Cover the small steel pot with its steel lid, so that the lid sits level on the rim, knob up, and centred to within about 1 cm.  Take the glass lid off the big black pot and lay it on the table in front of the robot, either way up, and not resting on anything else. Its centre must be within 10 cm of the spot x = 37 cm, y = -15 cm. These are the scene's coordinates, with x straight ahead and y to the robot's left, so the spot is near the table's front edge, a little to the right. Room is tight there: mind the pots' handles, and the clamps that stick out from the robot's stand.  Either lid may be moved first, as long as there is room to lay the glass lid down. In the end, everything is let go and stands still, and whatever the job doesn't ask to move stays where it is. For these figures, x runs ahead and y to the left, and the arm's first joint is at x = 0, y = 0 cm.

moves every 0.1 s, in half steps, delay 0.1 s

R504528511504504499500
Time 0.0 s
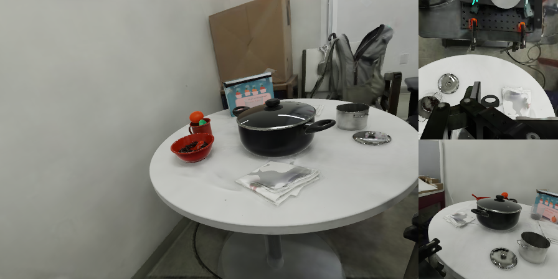C524 R594463356501593464421479442084e632397267

R508556521506510498500
R513580529509514497500
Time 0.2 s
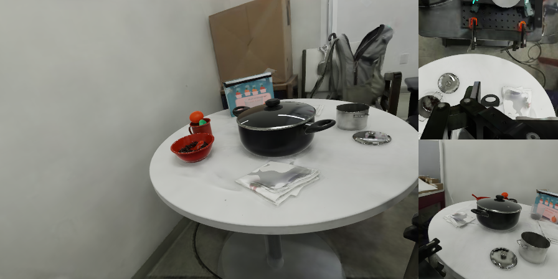C524 R594467357500594466420479443084e632397268

R515568522508512497500
R517572524507514495493
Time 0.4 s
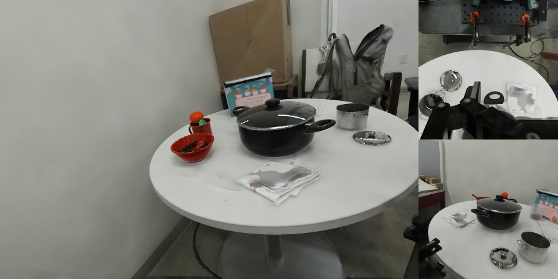C524 R594472359499594467419480445084e632397268

R519574527509514495493
R521584533512516493495
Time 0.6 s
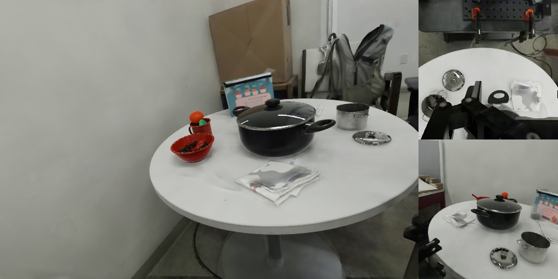C524 R595477361498595469417481447077e631397268

R517566524509512495500
R519568523509514495500
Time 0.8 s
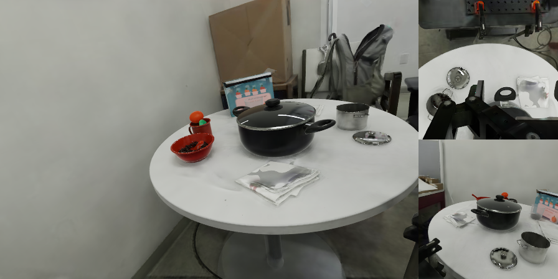C524 R596484363498596472415483450077e631397269

R519570527511514494500
R521582533513516495500
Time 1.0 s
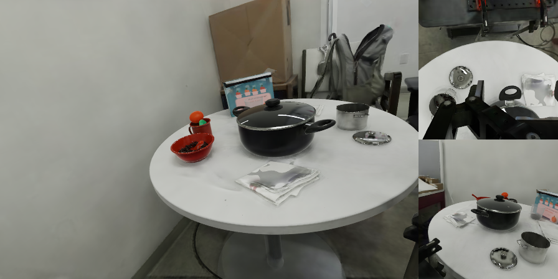C524 R596488365497596473414485452077e630397270

R519564523509514495500
R519568523509514495493
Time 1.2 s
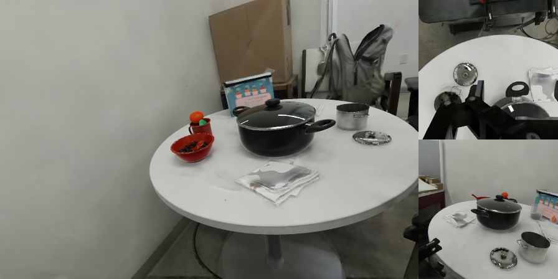C524 R597494367497597476412486455077e630397271

R519572527509514495493
R521582533511516494495
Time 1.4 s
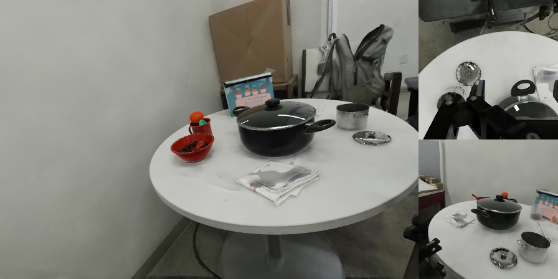C524 R598498369497598478410487457070e629396272

R518566525509512495500
R519570523509514495500
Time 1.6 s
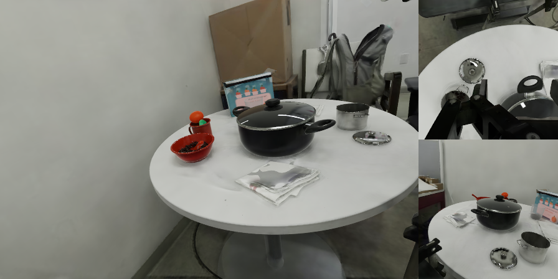C524 R599506371496598481409489461070e628396275

R518574525511514494500
R519584529511516494500
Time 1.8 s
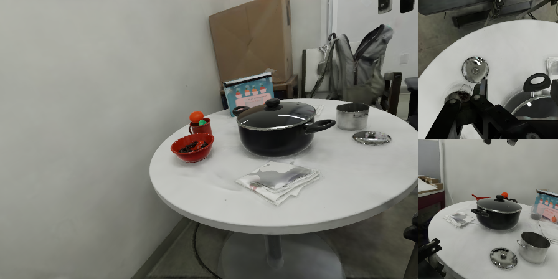C524 R599509373496598483408490463070e627396277

R518566521508512493500
R518570521508512493493
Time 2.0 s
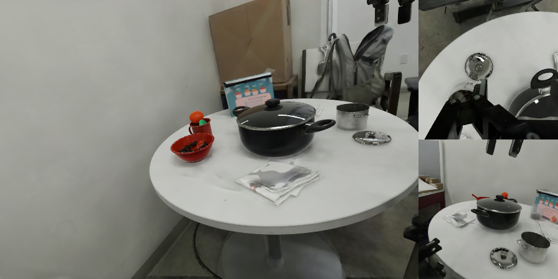C524 R600515375496599485406491466070e626396279

R517574524509514495493
R518584525511516494495
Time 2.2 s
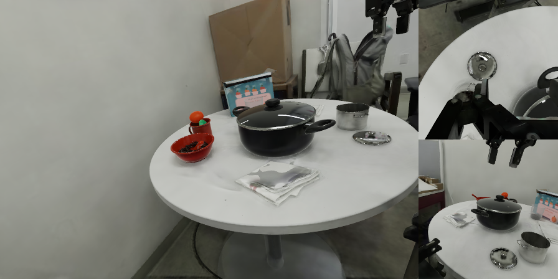C524 R601520376497599488405493469063e624396282

R515568518507512495500
R515572518507514495500
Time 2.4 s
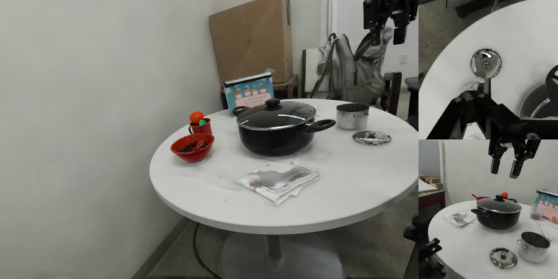C524 R602526378497599490404495472063e623396286

R512576521509516495500
R513586523509518497500
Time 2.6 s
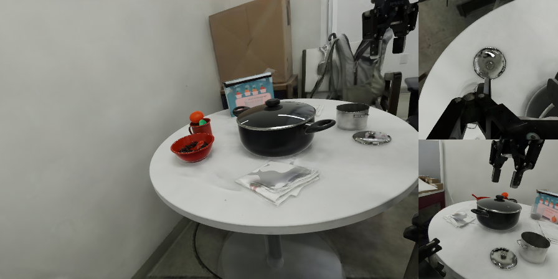C524 R603531379498600492403496474063e621396290

R510568516508514497500
R509574514506514498493
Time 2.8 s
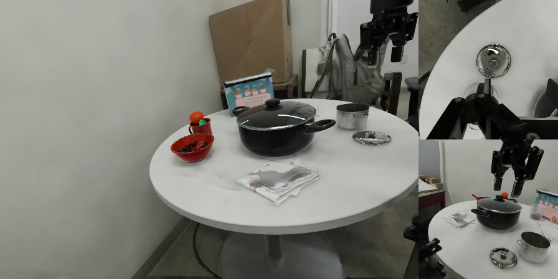C524 R604539381499600495402498478062e618397295

R506578517508516499493
R507588519510518498495
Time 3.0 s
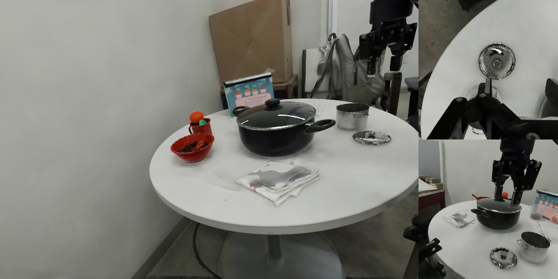C524 R604544382499600498402499481056e616398300

R507572512508514497500
R504576511504510499500
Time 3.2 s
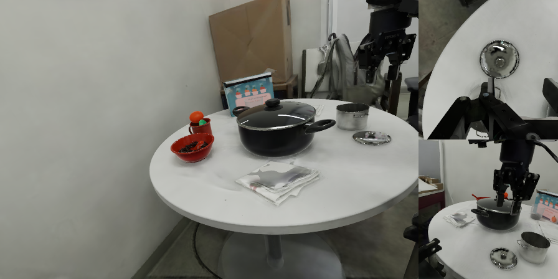C524 R605549383500600499401500484056e614399304

R501580515
R497586516
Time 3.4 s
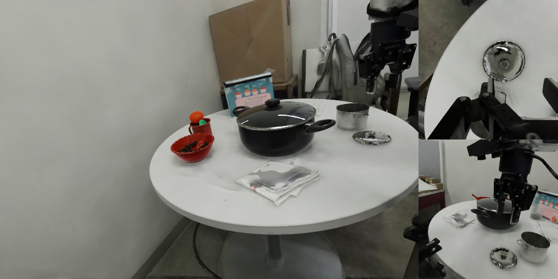C524 R605554383500600500401500487056e611401309

R500572517
R503568520499498498493
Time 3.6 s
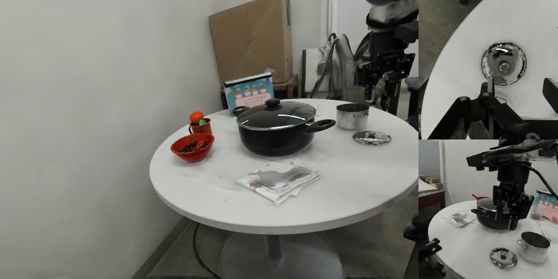C524 R605561383500600500401500487055e608404315

R503558520500498500493
R501550521500498500495
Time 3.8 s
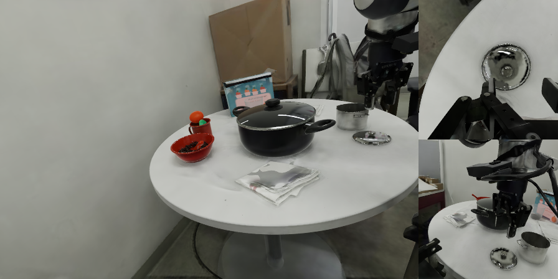C524 R606565383501600500401501487049e607407319

R501544519
R500536517
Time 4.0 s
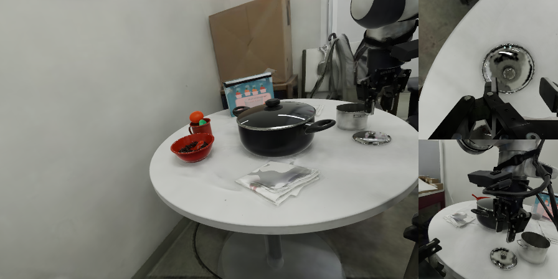C524 R606568384501600500401501487049e606409322

R499530515
R499526515
